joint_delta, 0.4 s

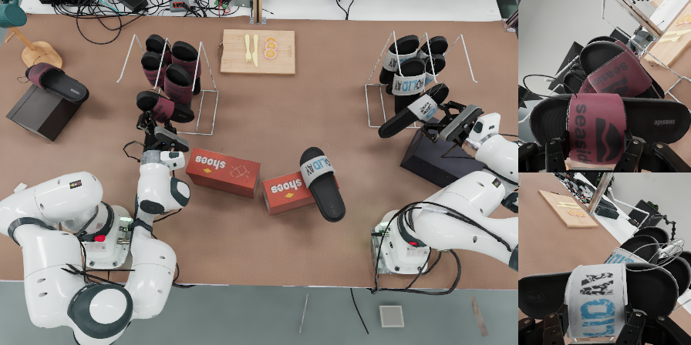R joints 37 -56 -102 -160 -144 194 14, 369 -585 215, 79 39 -48, 61 -61 52, 63. L joints 23 -80 -125 -154 -142 195 76, 353 335 208, 98 11 -17, -7 -60 -79, 63. Camera -167 -11 1108, 33 0 -95, 1 -100 1

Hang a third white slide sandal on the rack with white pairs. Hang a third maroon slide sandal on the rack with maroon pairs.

R512444500498486427462461 L449458528435521369526461
